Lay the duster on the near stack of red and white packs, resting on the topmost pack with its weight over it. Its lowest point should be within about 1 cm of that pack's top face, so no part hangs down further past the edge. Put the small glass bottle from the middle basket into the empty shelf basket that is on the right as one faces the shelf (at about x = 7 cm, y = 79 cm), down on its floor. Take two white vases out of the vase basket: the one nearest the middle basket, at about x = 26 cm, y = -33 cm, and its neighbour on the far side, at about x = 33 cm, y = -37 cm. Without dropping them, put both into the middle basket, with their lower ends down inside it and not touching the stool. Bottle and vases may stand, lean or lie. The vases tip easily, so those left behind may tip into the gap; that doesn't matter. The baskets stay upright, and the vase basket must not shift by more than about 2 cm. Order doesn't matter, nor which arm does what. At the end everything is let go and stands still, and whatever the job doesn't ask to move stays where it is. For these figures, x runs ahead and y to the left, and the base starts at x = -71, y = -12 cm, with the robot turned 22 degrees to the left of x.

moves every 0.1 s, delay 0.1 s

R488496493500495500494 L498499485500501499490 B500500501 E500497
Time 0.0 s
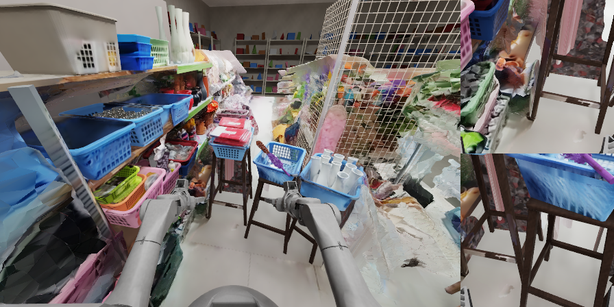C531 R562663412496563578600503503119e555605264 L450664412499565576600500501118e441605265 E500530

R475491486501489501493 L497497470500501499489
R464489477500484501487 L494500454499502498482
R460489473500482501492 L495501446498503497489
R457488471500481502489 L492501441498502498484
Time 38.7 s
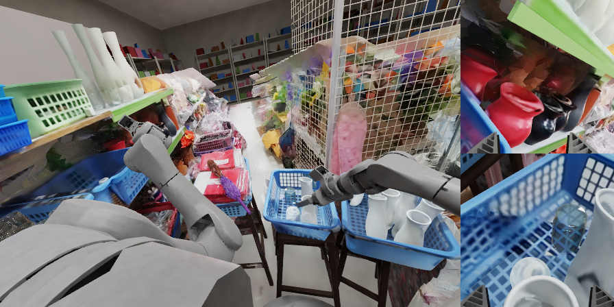C527 R556653397470576557589502545091e599582270 L392548429445517582566449555058e465593312 E525530

hold
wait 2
R503492494
R506484488
R511476481
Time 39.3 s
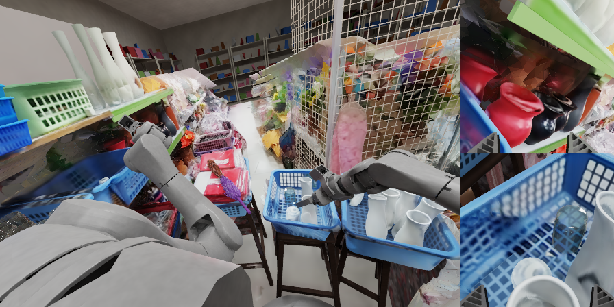C527 R556651396470576557589501545091e600582269 L392548429445517582566449555058e465593312 E525530

R513474476
R514474475
R513475475
R511481479
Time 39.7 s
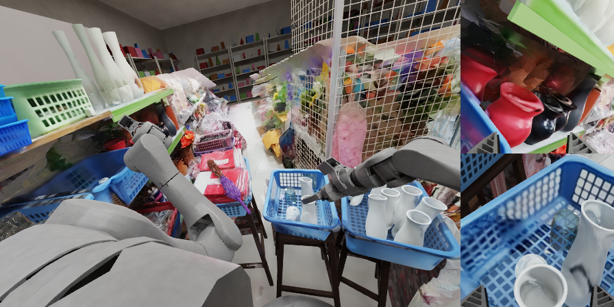C527 R561637387470576558589502545091e607580264 L392548429445517582566449555058e465593312 E525530

R509486483
R505494490e511493494
R503499496e508494497
R503497501
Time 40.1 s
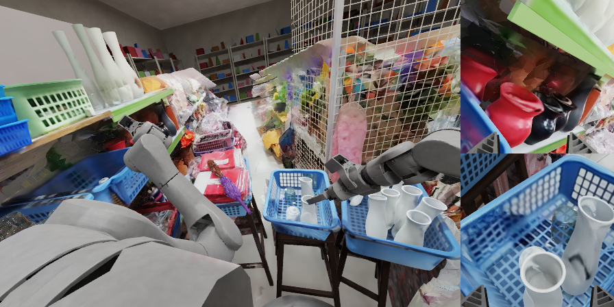C527 R562635382470577557589502545091e610579261 L392548429445517582566449555058e465593312 E525530

R502498502
hold
hold
hold
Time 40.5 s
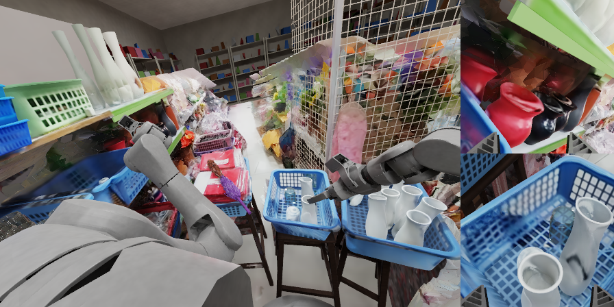C527 R563634382470576557589502545091e611578261 L392548429445517582566449555058e465593312 E525530

hold
hold
hold
hold
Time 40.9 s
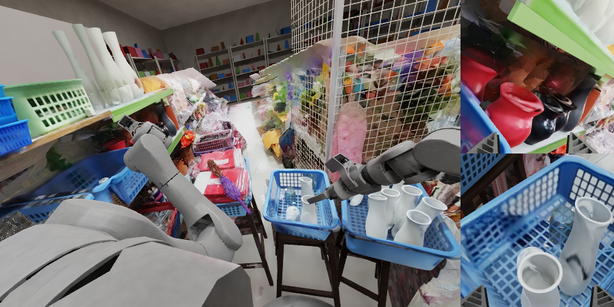C527 R563634382470576557589502545091e611578261 L392548429445517582566449555058e465593312 E525530

hold
hold
hold
hold
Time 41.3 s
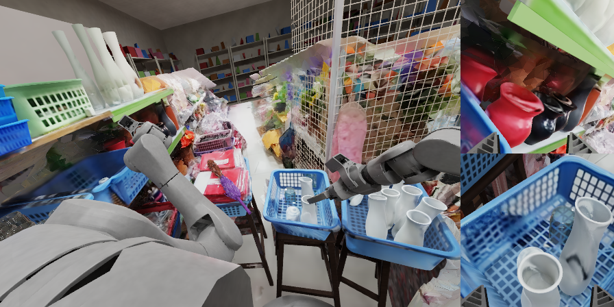C527 R563634382470576557589502545091e611578261 L392548429445517582566449555058e465593312 E525530

hold
hold
hold
hold
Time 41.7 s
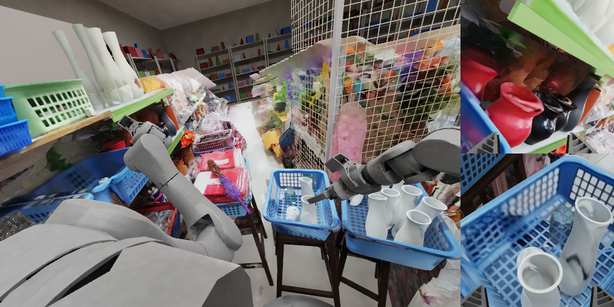C527 R563634382470576557589502545091e611578261 L392548429445517582566449555058e465593312 E525530

done
